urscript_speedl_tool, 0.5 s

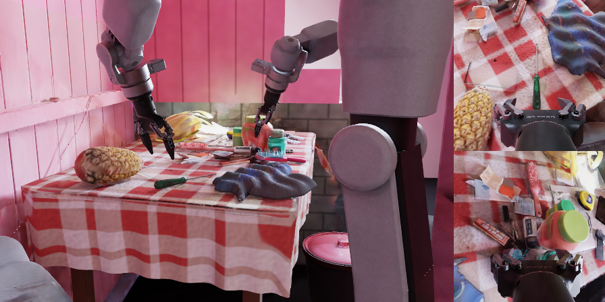R 116 223 1413, -20 85 49, 44 -37 82, 90. L -171 238 1079, 24 93 27, 72 1 -70, 90. Camera 329, 0 21 98, 100 0 0

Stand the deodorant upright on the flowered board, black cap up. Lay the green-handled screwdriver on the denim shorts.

speedl(in_tool([0.004, -0.023, 0.006, 0.00, -0.05, -0.10]), a=5) # right
rq_move(29) # right
speedl(in_tool([0.000, 0.000, 0.000, 0.00, 0.00, 0.00]), a=5) # left
rq_move(30) # left
